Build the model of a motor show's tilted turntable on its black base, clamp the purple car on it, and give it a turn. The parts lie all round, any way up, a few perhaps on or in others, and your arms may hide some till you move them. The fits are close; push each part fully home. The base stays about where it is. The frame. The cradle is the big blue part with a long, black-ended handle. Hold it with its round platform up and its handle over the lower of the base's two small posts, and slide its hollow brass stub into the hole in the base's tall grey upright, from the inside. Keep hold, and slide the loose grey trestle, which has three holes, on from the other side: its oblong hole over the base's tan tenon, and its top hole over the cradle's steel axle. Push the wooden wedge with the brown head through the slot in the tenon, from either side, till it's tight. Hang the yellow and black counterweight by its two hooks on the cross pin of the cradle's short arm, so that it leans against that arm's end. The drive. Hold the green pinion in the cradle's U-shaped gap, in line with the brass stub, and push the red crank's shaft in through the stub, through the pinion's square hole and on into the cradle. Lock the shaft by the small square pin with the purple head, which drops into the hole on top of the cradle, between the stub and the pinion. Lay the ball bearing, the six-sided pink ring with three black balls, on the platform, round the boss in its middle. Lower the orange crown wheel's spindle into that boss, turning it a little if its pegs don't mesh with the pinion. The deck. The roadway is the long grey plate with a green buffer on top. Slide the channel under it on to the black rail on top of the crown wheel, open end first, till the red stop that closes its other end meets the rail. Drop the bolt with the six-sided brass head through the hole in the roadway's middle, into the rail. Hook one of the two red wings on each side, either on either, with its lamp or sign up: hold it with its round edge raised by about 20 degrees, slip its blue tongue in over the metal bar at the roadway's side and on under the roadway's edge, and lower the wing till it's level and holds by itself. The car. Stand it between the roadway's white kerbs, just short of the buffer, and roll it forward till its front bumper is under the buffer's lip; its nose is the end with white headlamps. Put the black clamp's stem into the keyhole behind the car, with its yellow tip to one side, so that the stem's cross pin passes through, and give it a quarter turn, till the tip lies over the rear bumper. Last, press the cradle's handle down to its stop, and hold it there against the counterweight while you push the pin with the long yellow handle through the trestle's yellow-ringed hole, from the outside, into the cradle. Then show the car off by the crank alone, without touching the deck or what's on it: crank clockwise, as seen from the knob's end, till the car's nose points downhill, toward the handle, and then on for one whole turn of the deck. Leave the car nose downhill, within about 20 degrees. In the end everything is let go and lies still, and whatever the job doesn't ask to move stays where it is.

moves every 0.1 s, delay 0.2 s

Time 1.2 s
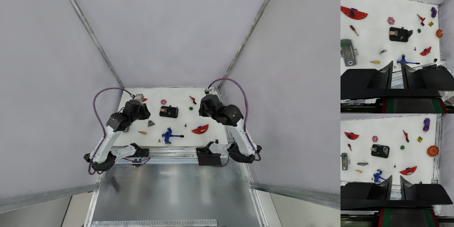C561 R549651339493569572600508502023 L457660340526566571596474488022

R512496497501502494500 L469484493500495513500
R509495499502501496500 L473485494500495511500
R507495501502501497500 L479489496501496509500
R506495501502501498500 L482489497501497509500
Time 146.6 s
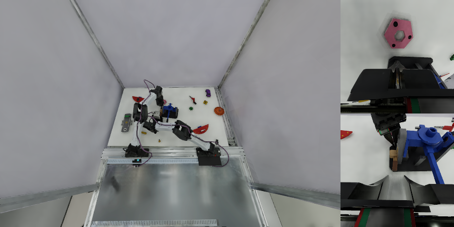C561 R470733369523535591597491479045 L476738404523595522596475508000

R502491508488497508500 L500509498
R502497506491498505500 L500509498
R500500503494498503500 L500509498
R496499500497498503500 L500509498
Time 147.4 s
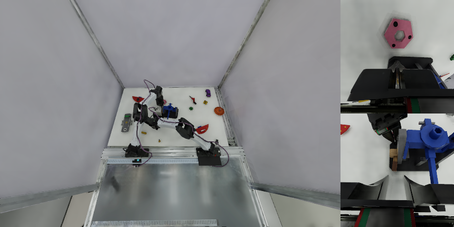C561 R471732370517550585598496483045 L476738404523595522596475508000

R497493501 L500509498
R498494501 L500509498
R498495501 L500509498
R498497501 L500509498
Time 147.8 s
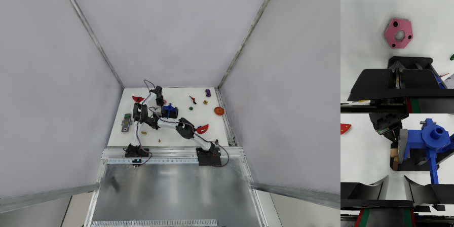C561 R470731370516551585599497483045 L476738404523595522596475508000

R499498501 L500509498
R499498501 L500509498
R499498501 L500509498
R499498501 L500509498
R499498501 L500509498
R499498501 L500509498
L500509498
L500509498
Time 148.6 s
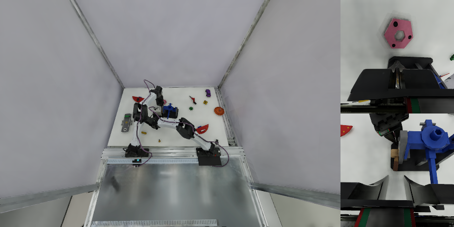C561 R470730370516551585599497483045 L476738404523595522596475508000

L500509498
L500509498
R501504505501502500500 L500509498
R500507509502503500500 L500509498
R501507509502503500500 L500509498
R504513510501503498500 L500509498
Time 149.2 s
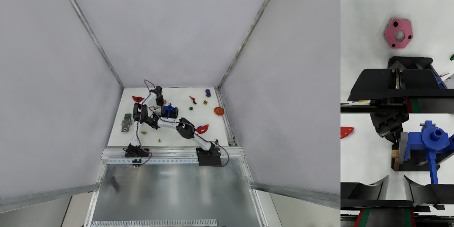C561 R469729370515551585599500483045 L476738404523595522596475508000

R508520510500502496500 L500509498
R508521508500502495500 L500509498
R507523509500501495500 L500509498
R506525509500501495500 L500509498
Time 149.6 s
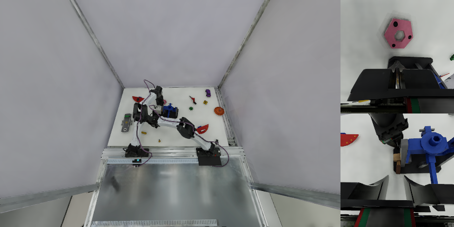C561 R469727373515550585598503481045 L476738404523595522596475508000

R505526509500500495500 L500509498
R505527508499500495500 L500509498
R505528507499500494500 L500509498
R506530506498499493500 L500509498
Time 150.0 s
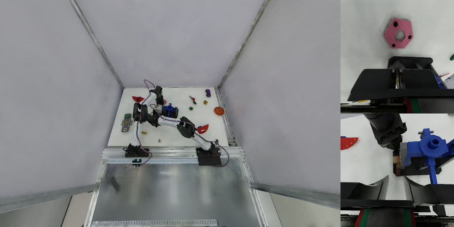C561 R469726375515549586598505480045 L476738404523595522596475508000

R505531505498499493500 L500509498
R505530504498499493500 L500509498
R505530502498499493500 L500509498
R504529501498499493487 L500509498
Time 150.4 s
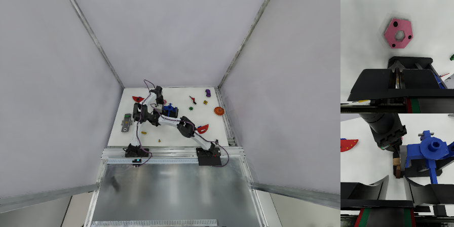C561 R470727377515549586598506479045 L476738404523595522596475508000

R504529500498499493487 L500509498
R505529500498499493490 L500509498
R505526500498499494500 L500509498
R504517500499499495500 L500509498
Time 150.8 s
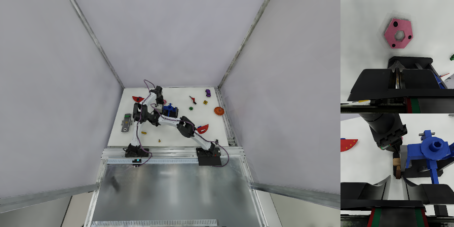C561 R469729377516549586598505479033 L476738404523595522596475508000

R504507500 L500509498
R503501500500500499468 L500509498
R503501499500500499468 L500509498
R502499500500501500481 L500509498
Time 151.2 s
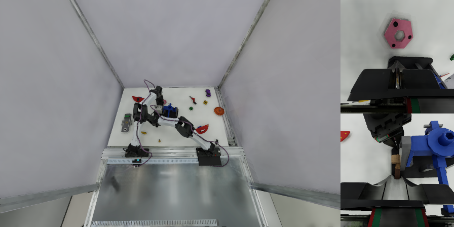C561 R470734377517550585598500481027 L476738404523595522596475508000

R502499500500501500486 L500509498
R502499500500501500486 L500509498
R502499500500501500486 L500509498
L500509498
L500509498
L500509498
L500509498
L500509498
L500509498
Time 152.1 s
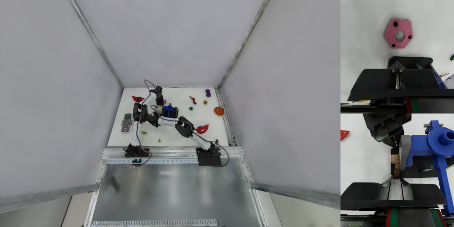C561 R470734377517549585598500481016 L476738404523595522596475508000

L500509498
L500509498
L500509498
L500509498
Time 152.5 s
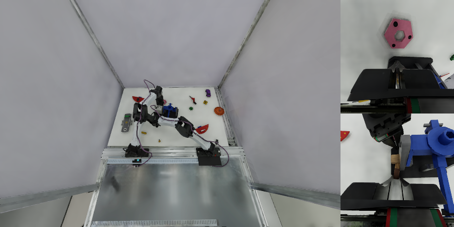C561 R470734377517549585598500480016 L476738404523595522596475508000

L500509498
L500509498
L500509498
R502499500500496499490 L500509498
R503500499500493499490 L500509498
R503500499500493499490 L500509498
R501500500499494500490 L500509498
R501501502498495498490 L500509498
R502502503498495497490 L500509498
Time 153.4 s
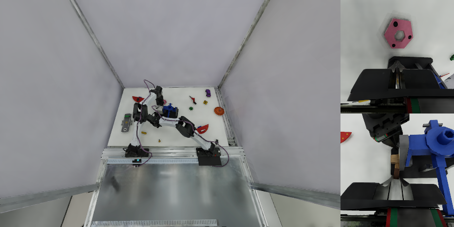C561 R471734377515548586598503482016 L476738404523595522596475508000

R502502504498496497490 L500509498
R502503505498496497490 L500509498
R502503506498497498490 L500509498
R503503507498497499490 L500509498
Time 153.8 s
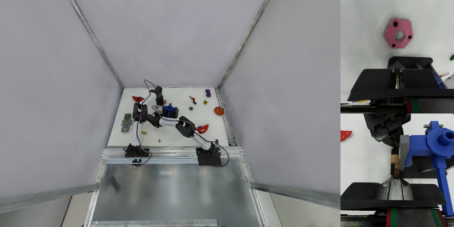C561 R471734377514548587599501484016 L476738404523595522596475508000

R503504507 L500509498
R503504508 L500509498
R503504509 L500509498
R502504510 L500509498
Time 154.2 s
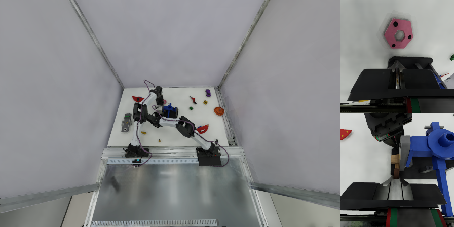C561 R471734377513548587599500485016 L476738404523595522596475508000

R502503511 L500509498
R503502512 L500509498
R503502512 L500509498
R504501512 L500509498
R504500512 L500509498
R504500512 L500509498
R503499512 L500509498
R502498512 L500509498
R502497512 L500509498
R502497513 L500509498
R503497512 L500509498
R504497512 L500509498
R504498512 L500509498
R504499512 L500509498
R503500512 L500509498
R502501512 L500509498
R502501512 L500509498
R502501512 L500509498
R503501513 L500509498
R502501513 L500509498
R502501512 L500509498
R503501513 L500509498
R502501512 L500509498
R502501512 L500509498
R502501512 L500509498
R503501513 L500509498
R502501513 L500509498
R502501512 L500509498
R502501512 L500509498
R501501508499499500490 L500509498
R500501503500500499490 L500509498
R500501505 L500509498
R501502506 L500509498
R502502507 L500509498
R502503508 L500509498
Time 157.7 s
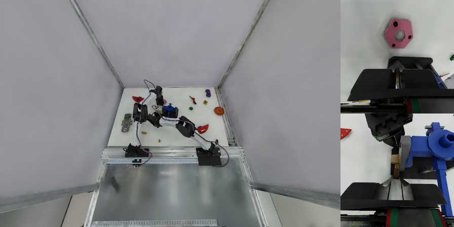C561 R471734377513549586599499485016 L476738404523595522596475508000

R503503509 L500509498
R503504510 L500509498
R502504511 L500509498
R501504512 L500509498
R502503513 L500509498
R502502513 L500509498
R502501513 L500509498
R503501513 L500509498
R503500513 L500509498
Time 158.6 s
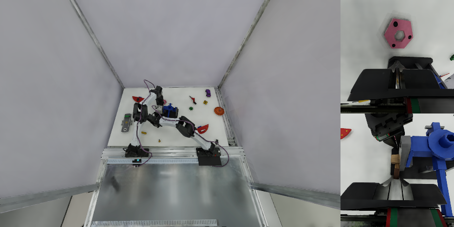C561 R471734377513549586599499485016 L476738404523595522596475508000

R503499513 L500509498
R502499513 L500509498
R502498514 L500509498
R502497513 L500509498
R502497514 L500509498
R502497513 L500509498
R503497513 L500509498
R503498513 L500509498
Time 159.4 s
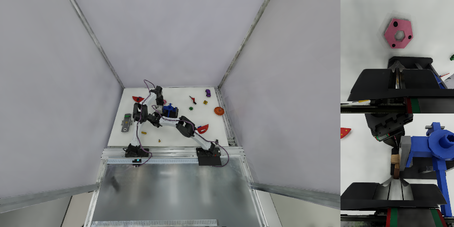C561 R471734377513550586599499486016 L476738404523595522596475508000

R503499513 L500509498
R502500513 L500509498
R501501513 L500509498
R501501513 L500509498
R502501513 L500509498
R502501513 L500509498
R502501513 L500509498
R501501513 L500509498
R501501513 L500509498
R501501513 L500509498
R501501513 L500509498
R501501513 L500509498
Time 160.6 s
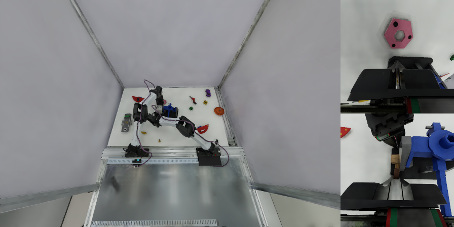C561 R471734377513550586599498486016 L476738404523595522596475508000

R501501513 L500509498
R501501513 L500509498
R501501513 L500509498
R501501513 L500509498
R500500506501500500490 L500509498
R499500499500500500490 L500509498
L500509498
L500509498
R500500500500500500531 L500509498
R500500500500500500531 L500509498
R500500500500500500528 L500509498
R494500495 L500509498
R489499491 L500509498
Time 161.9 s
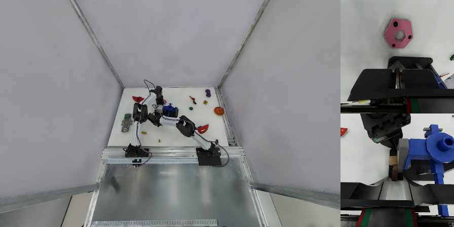C561 R473734379515550585599497484044 L476738404523595522596475508000

R489499491 L500509498
R490499493 L500509498
R493497492 L500509498
R496494491 L500509498
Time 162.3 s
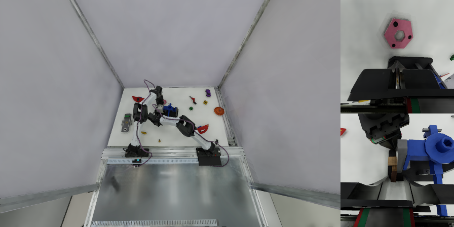C561 R473735378515550585599496485046 L476738404523595522596475508000

R499495494 L500509498
R500493492 L500509498
R500491493 L500509498
R501489493 L500509498
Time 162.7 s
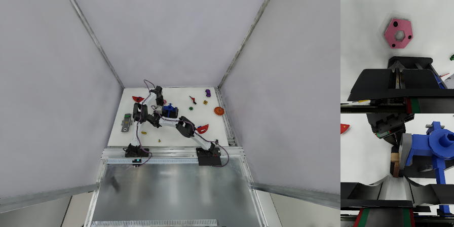C561 R471735376514550585599496487046 L476738404523595522596475508000

R500488492 L500509498
R500487495501502503500 L500509498
R501484496501502504500 L500509498
R501480497501503506500 L500509498
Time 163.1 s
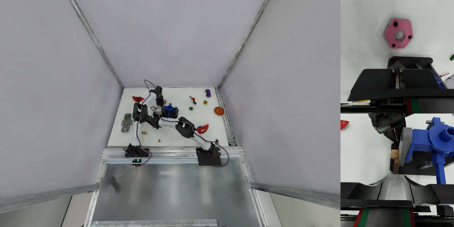C561 R471735373514551585599494487046 L476738404523595522596475508000

R501480499501503506500 L500509498
R501480499502503506500 L500509498
R499479500502502506500 L500509498
R499479501502502506500 L500509498
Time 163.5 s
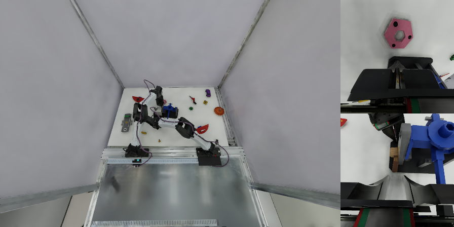C561 R471735372515551584599494486046 L476738404523595522596475508000

R499479501502502506500 L500509498
R499479501502501505500 L500509498
R499479501502501505500 L500509498
R499484501502501504500 L500509498
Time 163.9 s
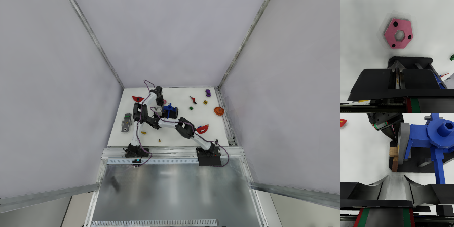C561 R471735371515551584599496485046 L476738404523595522596475508000

R501492501 L500509498
R502503500 L500509498
R503509499 L500509498
R503509499 L500509498
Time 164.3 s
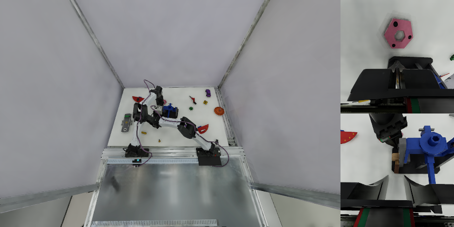C561 R470728372513550586599502484046 L476738404523595522596475508000

R503509499 L500509498
R503509499 L500509498
R503509499 L500509498
R502508499 L500509498
R502507500 L500509498
R501506500 L500509498
R501506500 L500509498
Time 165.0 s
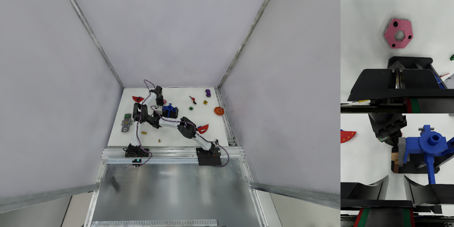C561 R471728372513550586599502484046 L476738404523595522596475508000

R501505500 L500509498
R501505500 L500509498
R500505500 L500509498
R500504500 L500509498
L500509498
L500509498
R500498500 L500509498
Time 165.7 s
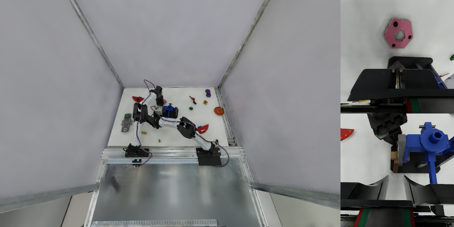C561 R471730372514550585599500484046 L476738404523595522596475508000

R500497500 L500509498
R499500505 L500509498
R498502509500501502500 L500509498
R498504512 L500509498
R497505513 L500509498
R496502513 L500509498
R495498514501500504500 L500509498
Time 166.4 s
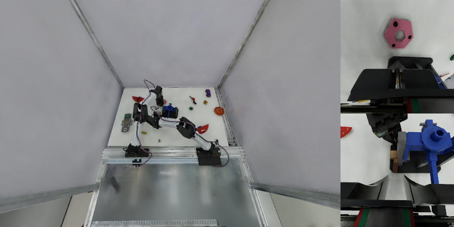C561 R471732372515551585599499484046 L476738404523595522596475508000

R493498513501500504500 L500509498
R493499512500499503500 L500509498
R493500512500499503500 L500509498
R493498512500499504500 L500509498
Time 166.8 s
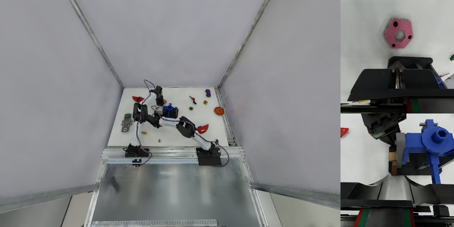C561 R472734374516550585598499482046 L476738404523595522596475508000

R491495512501499505500 L500509498
R490495511501499505500 L500509498
R490495509500499505500 L500509498
R490495507500499504500 L500509498
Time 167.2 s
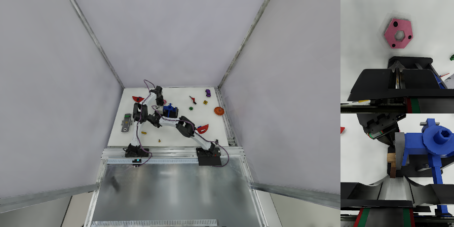C561 R473735376517550585598498482046 L476738404523595522596475508000

R490495507500499504486 L500509498
R491494506500499504486 L500509498
R492494506500499504490 L500509498
R493495505500499504500 L500509498
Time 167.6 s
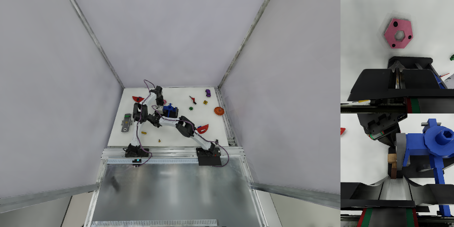C561 R473735377517550585598498482038 L476738404523595522596475508000

R494497503499499503500 L500509498
R495499501 L500509498
R496500500499499502468 L500509498
R498502499499499500468 L500509498
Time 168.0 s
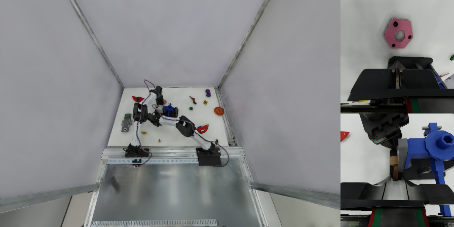C561 R471734378515550585598501482032 L476738404523595522596475508000

R500503499500499500481 L500509498
R499502499500500501485 L500509498
R499502499500500501485 L500509498
R499502499500500501485 L500509498
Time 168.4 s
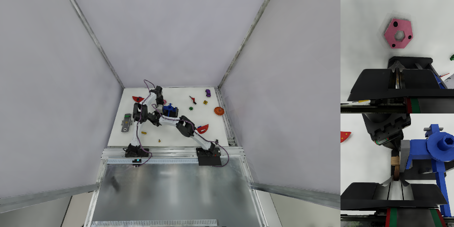C561 R471733378515550585598501483016 L476738404523595522596475508000

R500502499 L500509498
R500502499 L500509498
R500502499 L500509498
R499502499 L500509498
R500502499 L500509498
R500502499 L500509498
R500502499 L500509498
R500502499 L500509498
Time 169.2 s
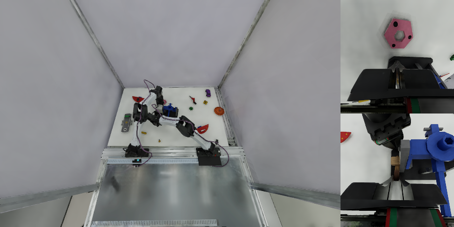C561 R471733378515550585598501483016 L476738404523595522596475508000

R500502499 L500509498
R500502499 L500509498
R500502499 L500509498
R500502499 L500509498
R500502499 L500509498
R500501499499498500490 L500509498
R501500500500496499490 L500509498
R501500500500497499490 L500509498
R501500500499497499490 L500509498
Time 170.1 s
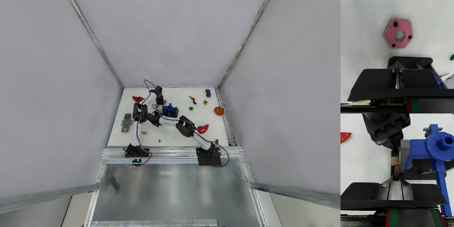C561 R471733378514549586598501483016 L476738404523595522596475508000

R501501502498498498490 L500509498
R501501504498498498490 L500509498
R501502505498498498490 L500509498
R501502506498498498490 L500509498
R502503506 L500509498
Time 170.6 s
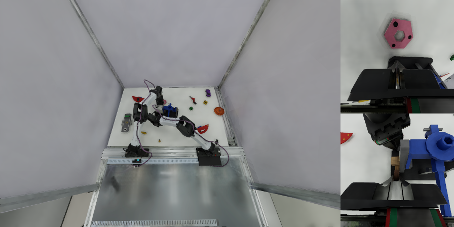C561 R471733378513548586599502484016 L476738404523595522596475508000

R502503507 L500509498
R502504508 L500509498
R502504509 L500509498
R502504510 L500509498
R501504511 L500509498
R502503512 L500509498
R502502513 L500509498
R502502513 L500509498
R503501512 L500509498
R503500513 L500509498
R503500513 L500509498
R502499513 L500509498
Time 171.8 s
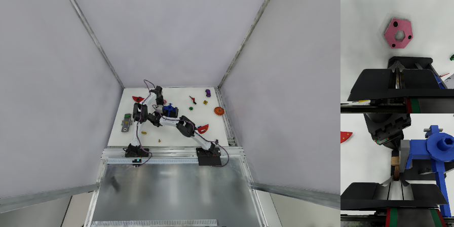C561 R471733378513549586599501485016 L476738404523595522596475508000

R502498513 L500509498
R502497513 L500509498
R502497513 L500509498
R502497513 L500509498
R503497513 L500509498
R503498513 L500509498
R503499512 L500509498
R502500513 L500509498
R502501513 L500509498
R502501513 L500509498
R501501513 L500509498
R502501513 L500509498
R502501513 L500509498
R502501513 L500509498
R502501513 L500509498
R502501513 L500509498
R502501513 L500509498
R502501513 L500509498
R502501513 L500509498
R502501513 L500509498
R502501513 L500509498
R501501513 L500509498
R500500506 L500509498
R499500499500500500490 L500509498
R500500499 L500509498
L500509498
L500509498
R500499497 L500509498
R500499495 L500509498
R499500494 L500509498
R500500493 L500509498
R501502493 L500509498
R500502491 L500509498
R500501489 L500509498
R500500487 L500509498
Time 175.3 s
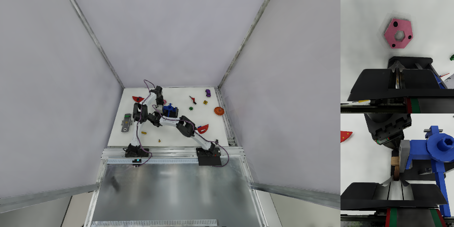C561 R471733378513548587599500485016 L476738404523595522596475508000

R500500485 L500509498
R499499484 L500509498
R499500482498499498490 L500509498
R499501480498498497490 L500509498
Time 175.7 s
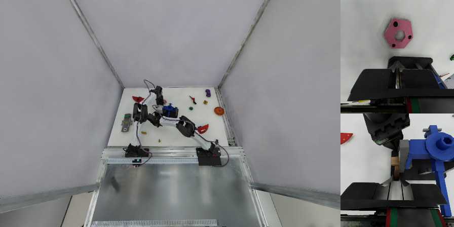C561 R471733378514547587599502483016 L476738404523595522596475508000

R499501480498498497490 L500509498
R499501481497498497490 L500509498
R499501481496497496490 L500509498
R499501481496497496490 L500509498
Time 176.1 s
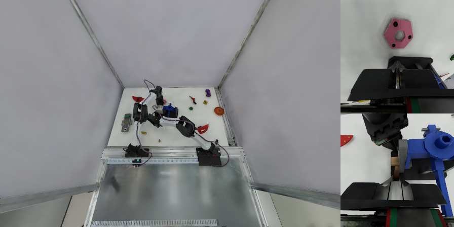C561 R471733378514546587598503482016 L476738404523595522596475508000

R499501481496497496490 L500509498
R499501481496497496490 L500509498
R499501481496497496490 L500509498
R499501482496496495490 L500509498
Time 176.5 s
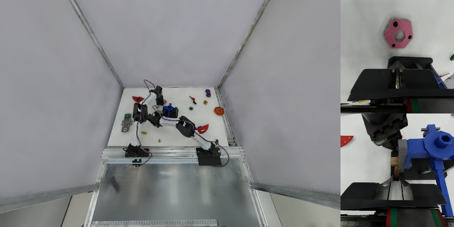C561 R471733378515546588598504481016 L476738404523595522596475508000

R499501483496496495490 L500509498
R500501486496497496490 L500509498
R500500490496497497490 L500509498
R501500491496497498490 L500509498
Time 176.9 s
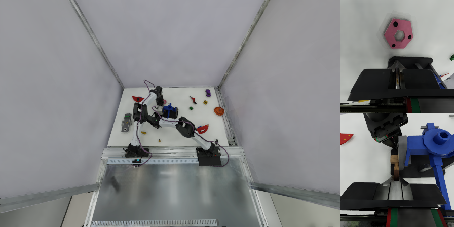C561 R471733376515545588598502482016 L476738404523595522596475508000

R500500493497498498490 L500509498
R501499497 L500509498
R500497505 L500509498
R501495510501502503490 L500509498
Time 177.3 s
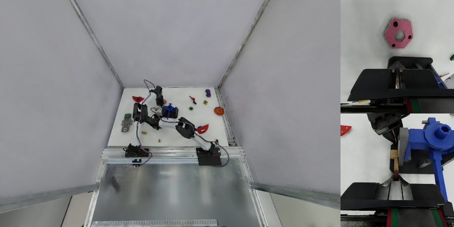C561 R471734372514548587599497485015 L476738404523595522596475508000

R504492514504503502490 L500509498
R505490515505504502490 L500509498
R504490513505504502490 L500509498
R504490512505503501490 L500509498
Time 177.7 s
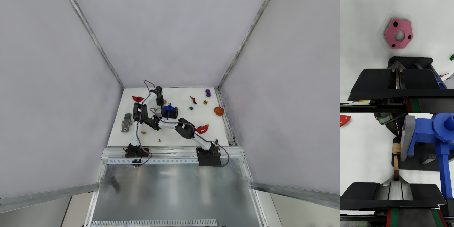C561 R469736369511552585599497488016 L476738404523595522596475508000

R502491509504503501490 L500509498
R501491507504502501490 L500509498
R501491507504502501490 L500509498
R501491507504502501490 L500503499
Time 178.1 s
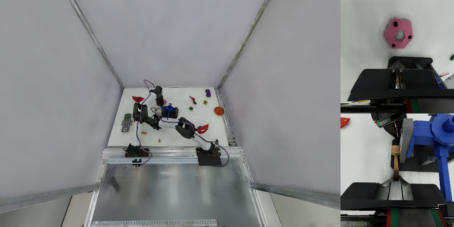C561 R470736371512552585599498487016 L476738404523595522596475508000

R501491507504502501490 L500497500500500500500
R500492506504502501490 L500493500
R500492506504502501490 L500489500
R500492506504502501490 L499481498
R500492506504502501490 L497472496
R500492506504502501490 L495463496
R500492506504502501490 L494455497
R500492506504502501490 L485445500505499500500
R500493505503502501490 L475440501507498500500
R501494504 L473443500507498500500
